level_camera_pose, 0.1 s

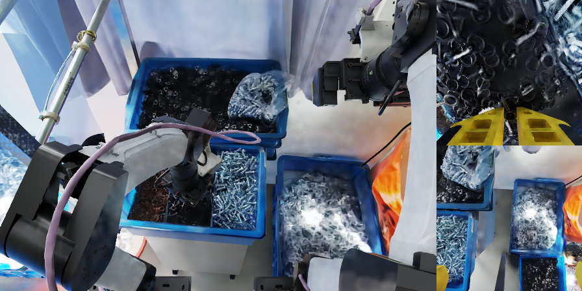R 230 386 358, 2 87 48, 100 -2 0, 94. L -68 664 296, 0 100 0, 81 0 -59, 10. Camera 710, 0 83 55, 100 0 0
R557596339502587548600498500094 L483666324500600500581500441010

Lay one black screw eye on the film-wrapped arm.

L482667324499600499581500441000
